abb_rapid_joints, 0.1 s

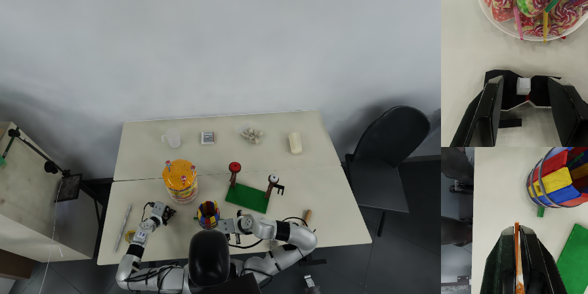R joints -112 -89 58 -49 87 62 36, 171 -63 180, 12 46 -88, 98 7 17, 3. L joints -17 69 -16 -2 -55 24 -19, 323 213 20, 70 -41 -58, -49 -87 2, 36. Camera -106 -13 1159, 57 -3 -82, -5 -100 0
T_ROB_R: MoveAbsJ [-112.1,-88.8,58.0,-48.7,87.1,61.6,35.5], vmax, fine, tool0;
T_ROB_R: g_MoveTo 2.5;
T_ROB_L: MoveAbsJ [-17.3,68.8,-15.5,-2.5,-54.7,24.1,-18.5], vmax, fine, tool0;
T_ROB_L: g_MoveTo 36.2;

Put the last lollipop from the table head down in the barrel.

T_ROB_R: MoveAbsJ [-116.0,-90.8,54.1,-41.0,95.7,59.9,33.5], vmax, fine, tool0;
T_ROB_R: g_MoveTo 0.0;
T_ROB_L: g_MoveTo 35.1;
